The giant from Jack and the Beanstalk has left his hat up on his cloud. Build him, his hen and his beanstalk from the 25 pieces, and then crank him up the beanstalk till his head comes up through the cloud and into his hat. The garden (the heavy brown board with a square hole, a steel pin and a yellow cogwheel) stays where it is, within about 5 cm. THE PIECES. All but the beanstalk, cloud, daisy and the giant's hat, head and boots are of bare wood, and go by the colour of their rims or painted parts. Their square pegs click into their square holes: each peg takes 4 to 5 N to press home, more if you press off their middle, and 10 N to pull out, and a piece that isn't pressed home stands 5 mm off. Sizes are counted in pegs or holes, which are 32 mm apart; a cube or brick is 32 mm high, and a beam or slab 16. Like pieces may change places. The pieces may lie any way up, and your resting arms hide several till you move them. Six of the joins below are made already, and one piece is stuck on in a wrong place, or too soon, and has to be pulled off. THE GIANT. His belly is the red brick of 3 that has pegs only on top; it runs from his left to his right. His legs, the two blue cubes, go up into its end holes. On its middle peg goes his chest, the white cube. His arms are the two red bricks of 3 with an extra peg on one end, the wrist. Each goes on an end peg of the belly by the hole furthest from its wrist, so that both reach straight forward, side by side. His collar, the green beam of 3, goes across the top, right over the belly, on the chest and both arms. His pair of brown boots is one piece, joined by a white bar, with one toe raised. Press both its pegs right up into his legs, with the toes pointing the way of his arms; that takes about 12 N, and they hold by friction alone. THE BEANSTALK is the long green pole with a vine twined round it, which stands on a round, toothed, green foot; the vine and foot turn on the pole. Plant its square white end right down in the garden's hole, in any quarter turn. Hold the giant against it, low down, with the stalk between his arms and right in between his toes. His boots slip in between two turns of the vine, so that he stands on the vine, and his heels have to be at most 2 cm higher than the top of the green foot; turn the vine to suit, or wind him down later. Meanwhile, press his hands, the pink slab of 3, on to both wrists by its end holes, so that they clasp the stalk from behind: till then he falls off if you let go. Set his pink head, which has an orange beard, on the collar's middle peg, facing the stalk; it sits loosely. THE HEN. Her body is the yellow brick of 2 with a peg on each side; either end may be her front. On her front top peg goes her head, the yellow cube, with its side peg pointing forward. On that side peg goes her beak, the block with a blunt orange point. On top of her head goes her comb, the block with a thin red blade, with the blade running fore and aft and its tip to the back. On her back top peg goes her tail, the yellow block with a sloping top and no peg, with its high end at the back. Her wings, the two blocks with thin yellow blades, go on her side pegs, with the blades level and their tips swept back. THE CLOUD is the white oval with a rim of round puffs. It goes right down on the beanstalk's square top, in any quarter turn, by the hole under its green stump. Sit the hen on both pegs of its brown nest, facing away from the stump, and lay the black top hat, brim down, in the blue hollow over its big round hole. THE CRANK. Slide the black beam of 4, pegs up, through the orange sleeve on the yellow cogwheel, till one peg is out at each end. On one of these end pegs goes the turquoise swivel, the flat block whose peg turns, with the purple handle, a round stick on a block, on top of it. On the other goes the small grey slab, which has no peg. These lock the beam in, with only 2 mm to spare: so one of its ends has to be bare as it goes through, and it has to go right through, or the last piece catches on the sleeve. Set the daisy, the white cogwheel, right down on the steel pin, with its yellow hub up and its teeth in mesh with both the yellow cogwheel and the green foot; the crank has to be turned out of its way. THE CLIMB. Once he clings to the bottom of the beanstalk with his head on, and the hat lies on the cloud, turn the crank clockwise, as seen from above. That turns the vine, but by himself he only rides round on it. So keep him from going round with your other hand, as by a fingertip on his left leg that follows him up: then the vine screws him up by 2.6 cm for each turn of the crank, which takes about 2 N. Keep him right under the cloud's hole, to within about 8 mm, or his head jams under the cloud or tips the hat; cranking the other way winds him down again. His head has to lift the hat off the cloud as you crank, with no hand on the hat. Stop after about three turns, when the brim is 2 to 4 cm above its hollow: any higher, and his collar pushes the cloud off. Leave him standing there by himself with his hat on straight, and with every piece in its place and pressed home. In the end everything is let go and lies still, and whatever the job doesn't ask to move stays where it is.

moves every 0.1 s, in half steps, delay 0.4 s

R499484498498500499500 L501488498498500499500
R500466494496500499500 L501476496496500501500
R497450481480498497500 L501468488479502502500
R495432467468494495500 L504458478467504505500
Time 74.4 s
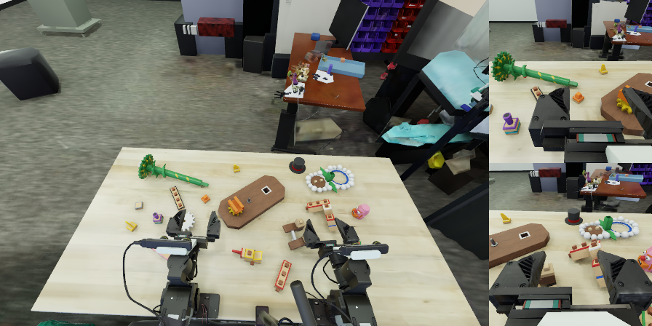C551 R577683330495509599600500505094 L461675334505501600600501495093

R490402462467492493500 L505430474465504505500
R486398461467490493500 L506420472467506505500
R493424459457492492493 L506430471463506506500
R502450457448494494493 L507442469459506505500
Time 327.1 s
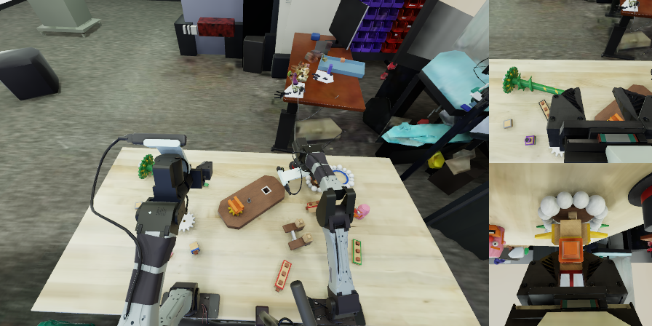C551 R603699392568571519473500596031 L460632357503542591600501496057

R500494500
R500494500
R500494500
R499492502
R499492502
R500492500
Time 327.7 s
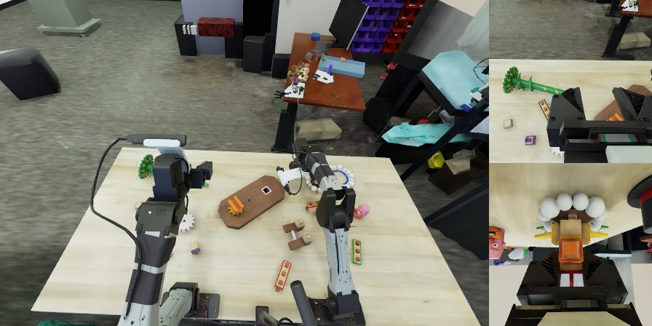C551 R602700392567572519473500596031 L460632357503542591600501496057

R499494502
R499494504
R497496503
R497496503
R497498503
R496496505
R496496505
R496496505
R496496505
R497498503
R497498503
R497498503
R497498503
R497498503
R497500503
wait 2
R498504501
R498504501
R498504501
R498506499
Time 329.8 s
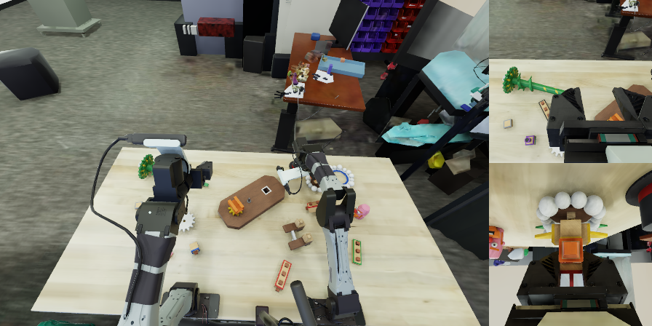C551 R602699393567571519473499596031 L460632357503542591600501496057

R498506499
R498506499
R498508499
R498508499
R498508499
R500508500
R500508500
R500508500
R500508500
R500508500
R498508499
R498508499
R498508499
R498508499
R498508499
R498508499
R498508499
R500508500
R500508500
R500508500
R500508500
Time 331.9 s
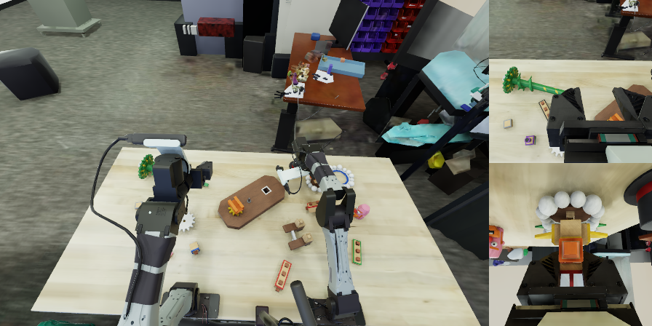C551 R602699393567571520473499596031 L460632357503542591600501496057

R500508500
R500508500
R500508500
R500508500
R500510500
R500510500
R500510500
R500510500
R501512498
R501512498
R501512498
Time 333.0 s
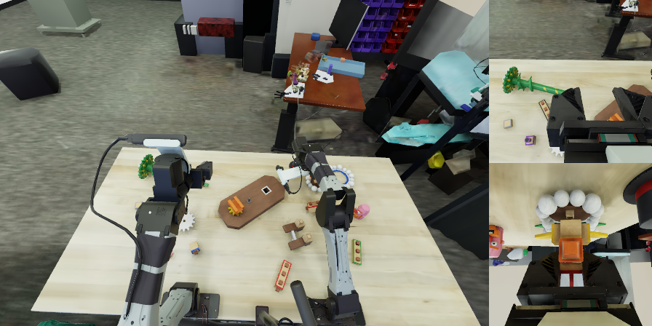C551 R602698393567571520473499596031 L460632357503542591600501496057

R501512498
R501512498
R501512498
R501512498
R501510498
R501508498
R502504499
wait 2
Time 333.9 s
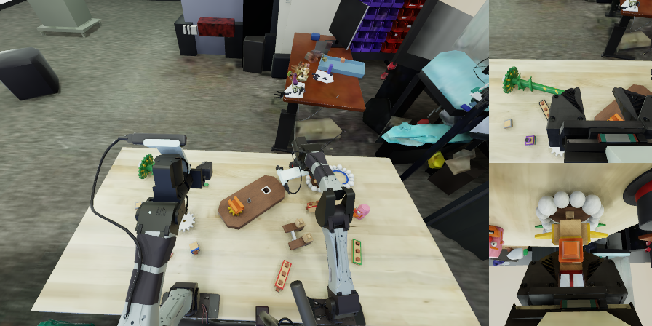C551 R601699393567571520473499596031 L460632357503542591600501496057

hold
R502504501
hold
R500504500
R500506500
R500508500
R499508502498500501490
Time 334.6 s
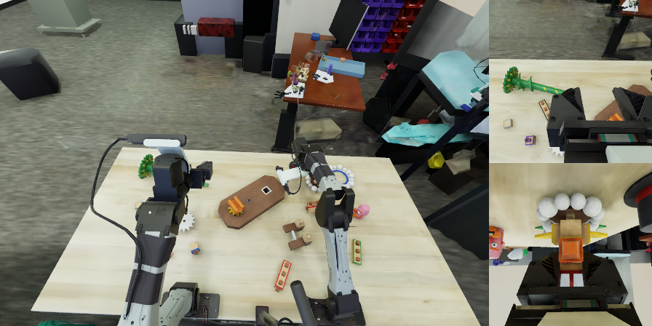C551 R601699393567572519473500596031 L460632357503542591600501496057

R499508502
R499506502
R498502501
R499500502
R499504502499498502490
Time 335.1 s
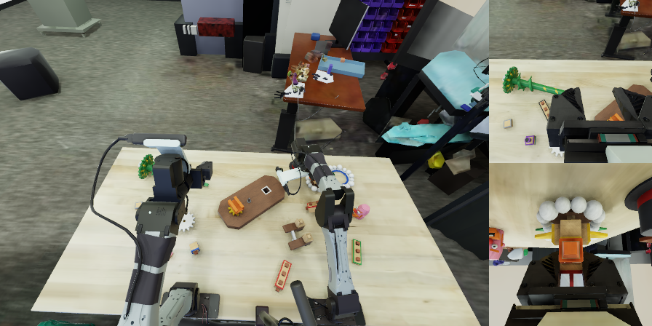C551 R601701393567572519473501596031 L460632357503542591600501496057

R499506502
R499506502
R498504501
hold
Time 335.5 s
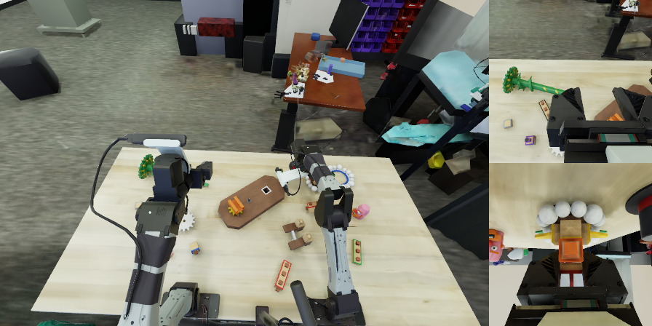C551 R601702393567572518473501596031 L460632357503542591600501496057

hold
hold
hold
hold
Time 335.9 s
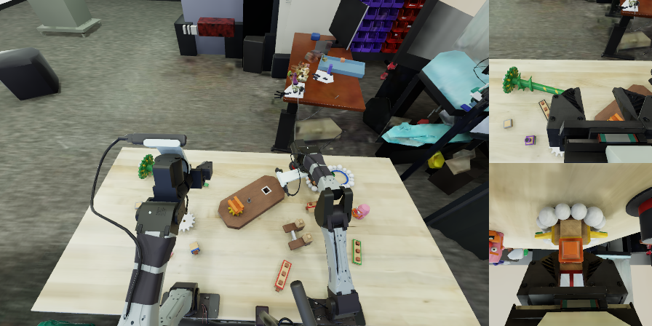C551 R601703393568571518473501596031 L460632357503542591600501496057

hold
hold
hold
hold
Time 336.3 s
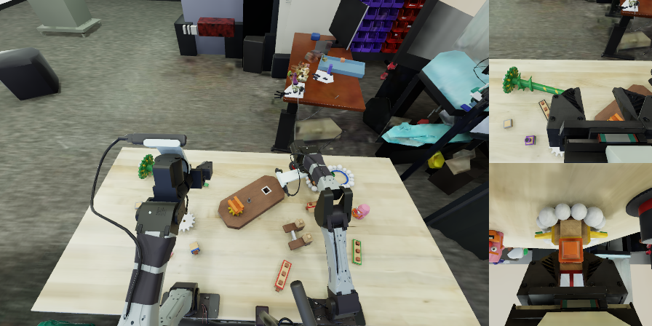C551 R601703393568571518473502596031 L460632357503542591600501496057

hold
R498506499498500501490 L490512497493498502500
R497508497 L481522495488496505500
R497506497 L458576465459494511500
R499504498 L437620437433492518500
R499504498498500501521 L423626420422492520500
R499504498498500501521 L420616415422492518500
R498504493496500501526 L420594423432494514500
R499504487494500500508 L423580435439496512500
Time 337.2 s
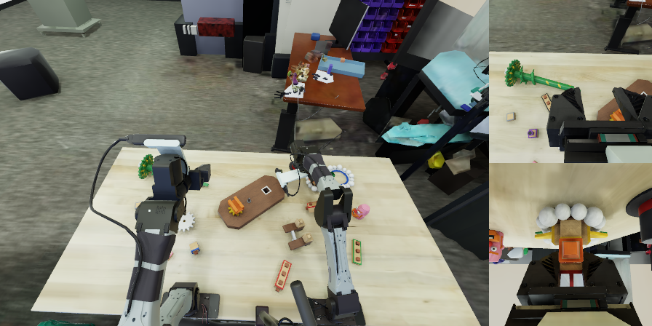C551 R601703393568571518473502596031 L457638355500551586600503499057

R497498474487500501500 L423582458442498507500
R492494462484502500500 L421588478443500503500
R478476469488502499500 L422602491443500496500
R461458483496500501500 L422608497444502493500
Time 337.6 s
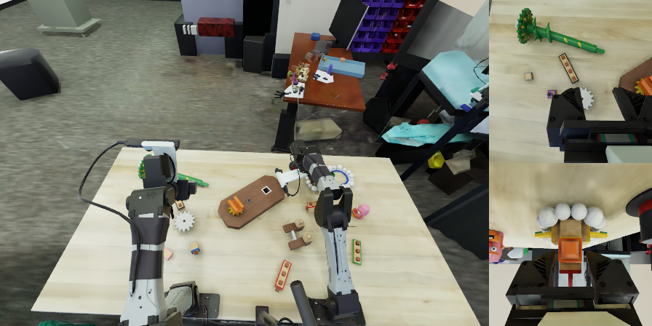C551 R601703393568571518473502596055 L443655346489577562599510504057

R456454500506500502500 L426610492447502489500
R462462504508500502500 L425608487450502486500
R481482495 L431604481454502485500
R496496491 L436598476459500484500
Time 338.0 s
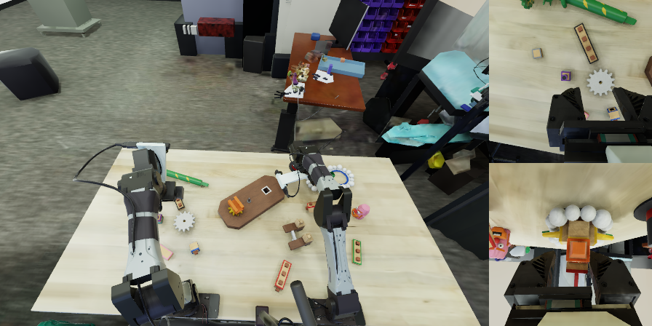C551 R600702390568571515473506596057 L429670344487592537599512506057

R506504487494502498500 L455574475467502485500
R505500491 L469552477475502487500
R504498493 L487522480484504491500
R506498493 L499504481489504495500
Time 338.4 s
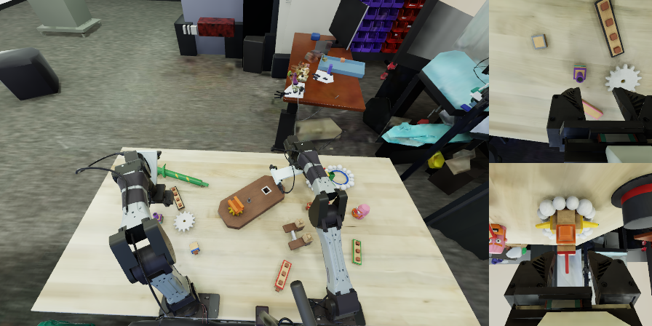C551 R594696392567571520471500596057 L416689345493599513600506506057

R504496493 L505498481491504495500
R504498493 L505498481491502495500
R506498493 L505498481491502495500
R506498493 L505498481491502495500
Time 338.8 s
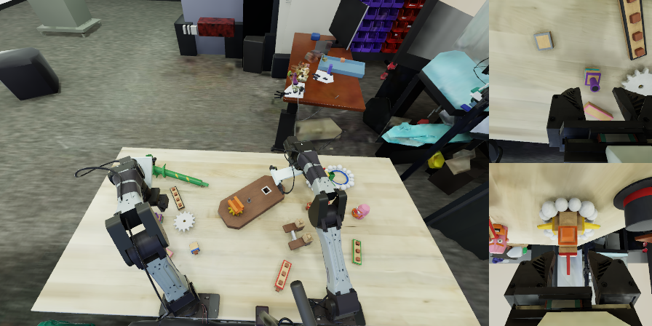C551 R594696392567571519472501596057 L410698344498600503600502506057

R504498493 L505498481491502495500
R504498493 L505498481491502495500
R506498493 L505498481491502495500
R506498493 L505498483493500496500
R504498493 L504502487494500498500
R504498493 L503504490
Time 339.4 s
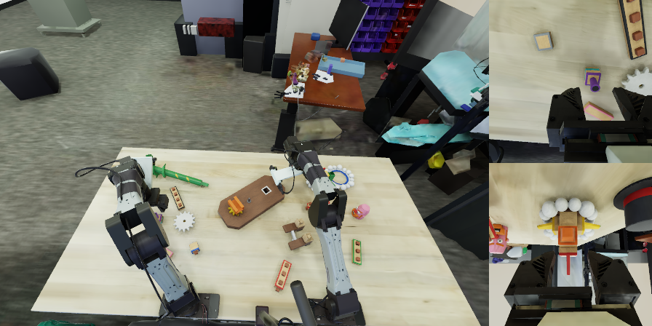C551 R594696392567571519472501596057 L410698344498600503600502506057

R504498493 L502504494
R506498493 L502504494
R506498493 L502504494
R506498493 L502504494
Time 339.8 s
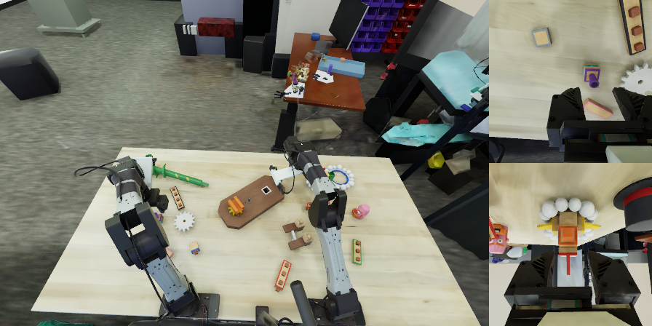C551 R594696392567571519472501596057 L410697343499600501600501505057

R504498493 L502504494
R504498493 L502504494
R504498493 L503504497
R506498493 L503504497
R504498493 L501504496
R504498493 L503504497
R504498493 L503504497
R504498493 L503504497
R506498493 L503504497
R504498493 L503514497
R504498493 L501526496
R504498493 L495540509504500501500
R504498493 L485548525511500505500
R504498493 L482552528511500505500
R504498493 L482550528511500505500
R504498493 L485534525509500505500
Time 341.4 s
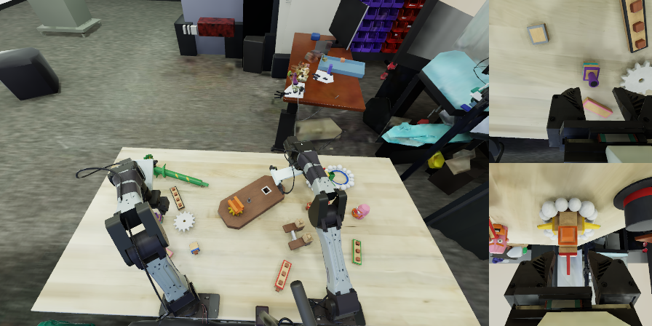C551 R594696392567571519472501596057 L411699341500600499600500505057

R504498493 L489530518507500504500
R504498493 L492524512505500504500
R504498493 L493526509
R504498493 L496524507502500501500
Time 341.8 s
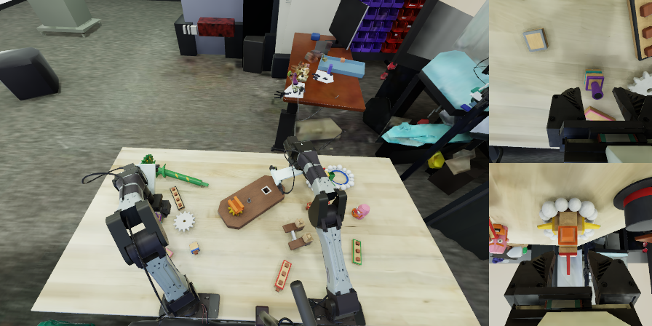C551 R594696392567571519472501596057 L410707342499600500600501505057

R504498493 L496520507
R506498493 L496520505
R504498493 L498520501500500500500
R504498495 L500520500
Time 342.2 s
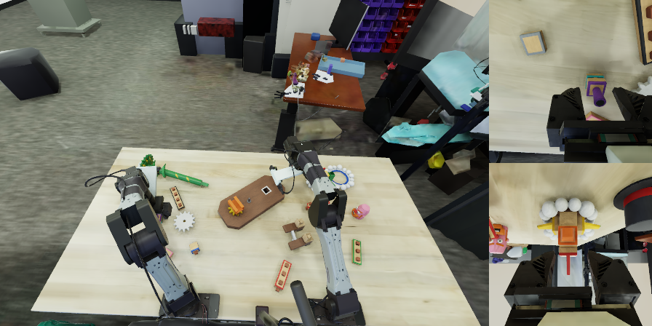C551 R594696392567571519472501596057 L410711342499600500600501505057

R504498495 L497516503
R504496495 L499512504
R503496497 L496506507
R503498497 L496504507
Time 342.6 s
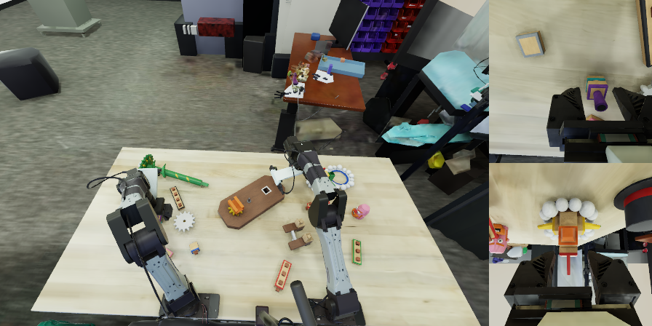C551 R594696392568571519472501596057 L411713342499600500600501505057

R503496497 L496504507
R503496497 L496504507
R503496497 L496504507
R503496497 L496504505
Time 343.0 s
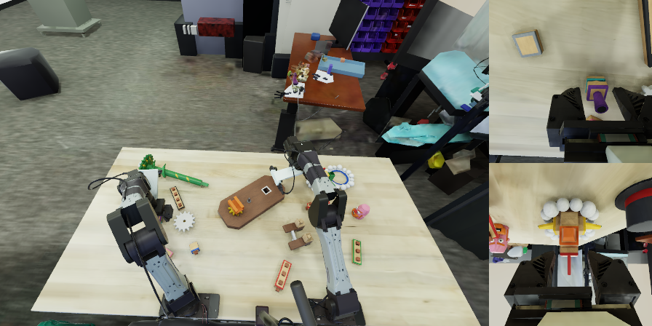C551 R594696391568571519472502596057 L411714341500600499600500505057

R503496497 L497504503
R503496497
R503498497
R503496497
R503496497
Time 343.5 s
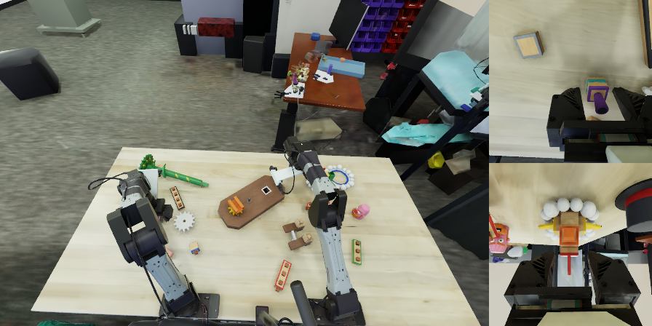C551 R594696391568571519472502596057 L411714341499600500600501505057

R503496497
R503496497
R503496497
R502498499
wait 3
R499496502
hold
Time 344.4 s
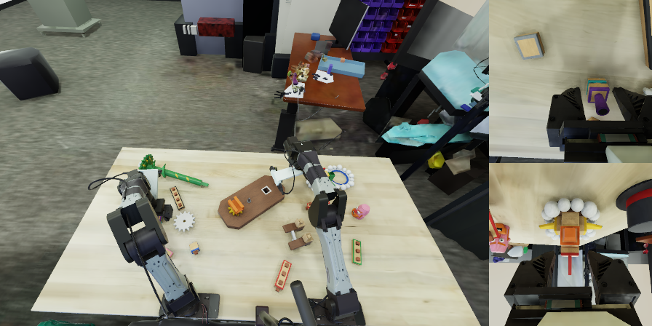C551 R594696391568571518472502596057 L410715342499600500600501505057

hold
hold
hold
hold
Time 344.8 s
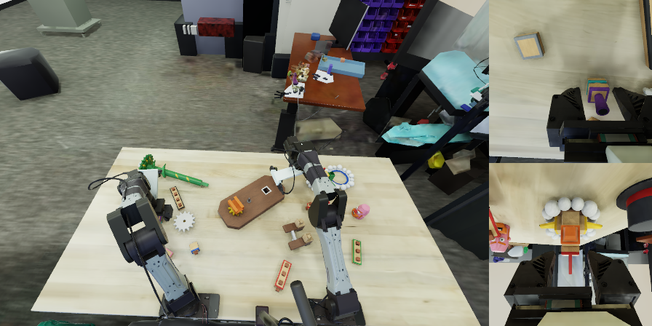C551 R594696391568571518472502596057 L410715342499600500600501505057

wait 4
L500500500498500499460
L502500501498500499460
L499500502500500500461
L499498504500500500470
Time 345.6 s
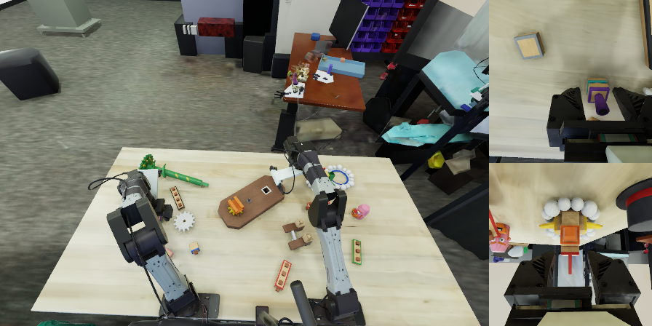C551 R594696391568571518472502596057 L410715342499600500600501505057

L499498504500500500470
L499498504500500500470
hold
hold
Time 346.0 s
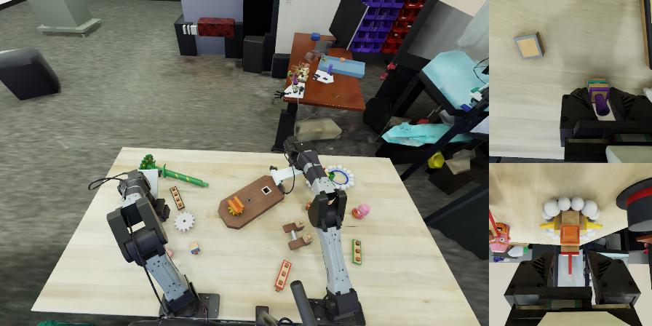C551 R594696391568571518472502596057 L410715342499600500600501505031

hold
hold
hold
hold
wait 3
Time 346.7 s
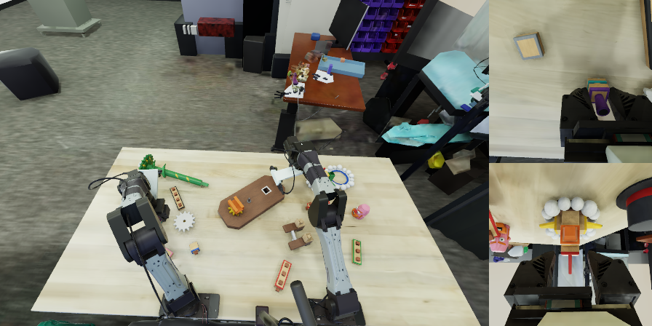C551 R594696391568571518472502596057 L410715342500600499600500505031

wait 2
R492484498502498501500 L500490500
R484468498504496499500 L501480498
R468426489511492497500 L511456489495490496490
R451386482518486495500 L523432477489480495490
R434346469526482497500 L540422497489462495490
R430314462534480499500 L558422516492448498490
R434304453537482502500 L581434552498442499490
R443316445535482501500 L597448575502438501490
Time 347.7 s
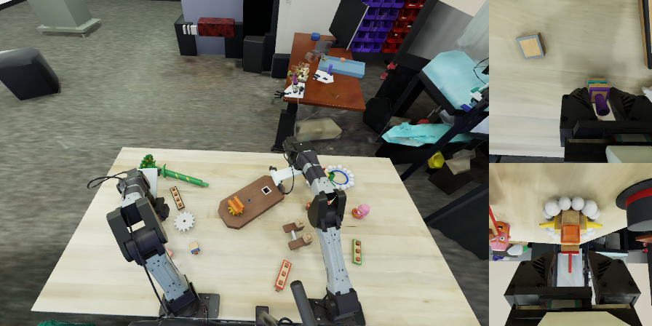C551 R592695390569570519470503595057 L410712342500600499600500506031

R447340435533484507500 L590474573504444499490
R445358431534484514500 L576494563505452497490
R425382448541486530500 L549516524499464496490
R408400466550488545500 L527528501495472496490
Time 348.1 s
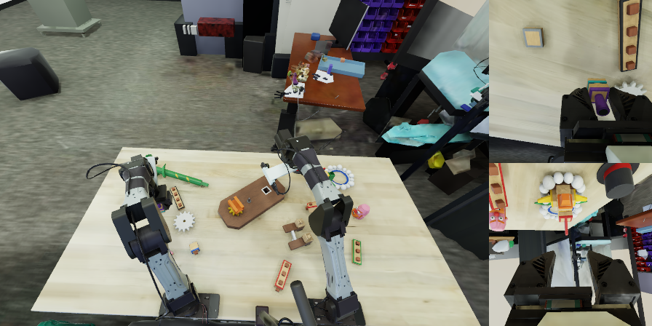C551 R580671386566566536460490591057 L417701350499600501597501526031

R386454493550494560500 L513528489495482496490
R367498517547496571500 L511530482493488496490
R352536531540500580500 L509522484495494496490
R342548539538502587500 L508514488497496497490
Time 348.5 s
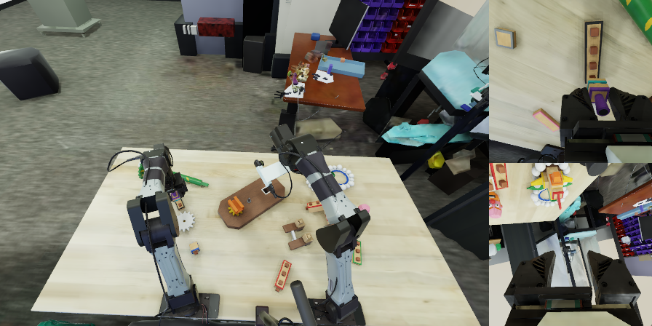C551 R570651377558563552453473584057 L429700360499600503590500543031

R335544533536504593500 L509508490
R328536527535504597500 L509506490
R325528517532504600500 L509506490
R321518510529504604500 L508506488
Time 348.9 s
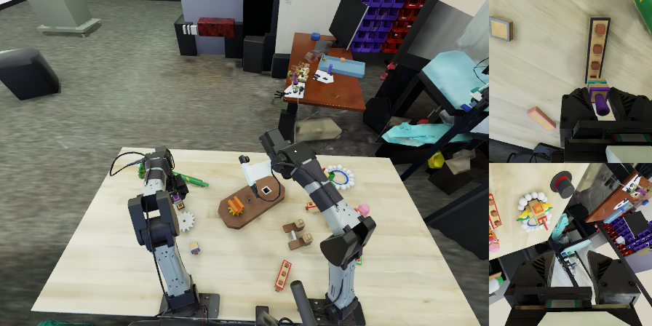C551 R552654377541566564462449577057 L430703359499600500588501548031

R320506499526504607500 L508506488
R320494491523502610500 L510504488
R319486478516500613500 L509504490
R317476470512498613500 L509504490
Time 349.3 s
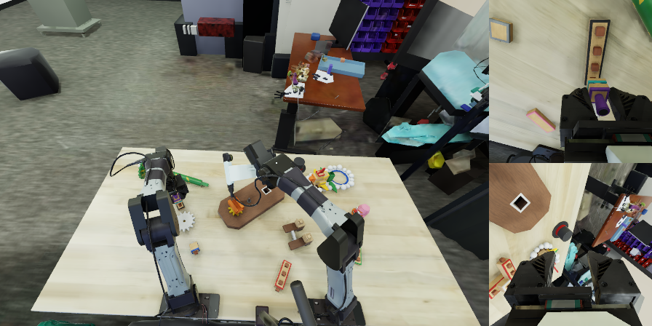C551 R529669379519571568486433573057 L429703360499600501588500548031

R317468457506498614500 L507504490
R318462445501496615500 L509504490
R322458429495494613500 L509504490
R330450419489490613500 L509504490
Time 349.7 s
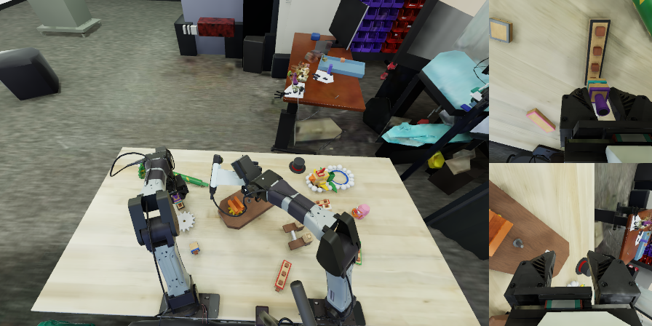C551 R507681375493571570515432572057 L430704360499600501588500548031

R339442407484490610500 L507504490
R348436397480488609500 L507504490
R374442392477488595500 L507502490
R396450388475490582500 L507502491
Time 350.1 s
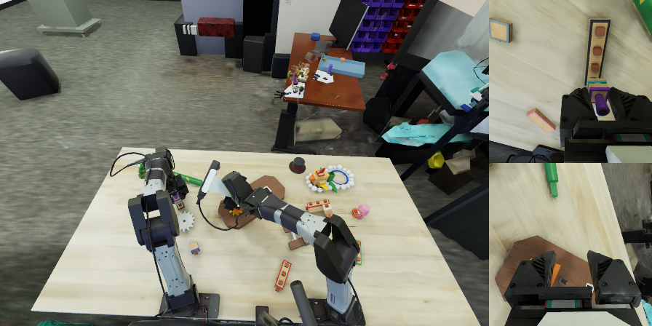C551 R486691365467568566541448575057 L430704360499600501588500548031

R425448412480492565500 L507500491
R444442434487494553500 L507500491
R458426465496496543500 L507500491
R467418485502496536500 L507500491
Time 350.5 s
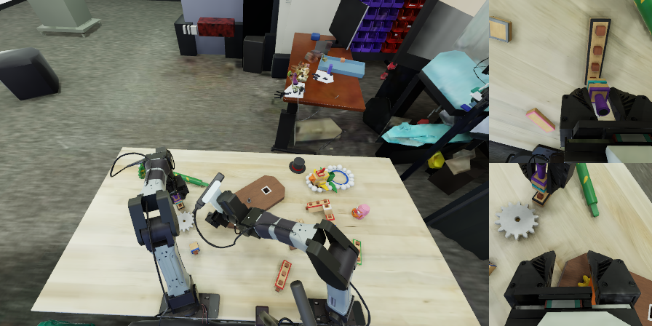C551 R469699348444562555554477581057 L430704359499600501588500548031

R469412491507494533500 L507500491
R471414492508494529500 L507500491
R473418492509492527500 L504500493
R476422491509492526500 L503496497
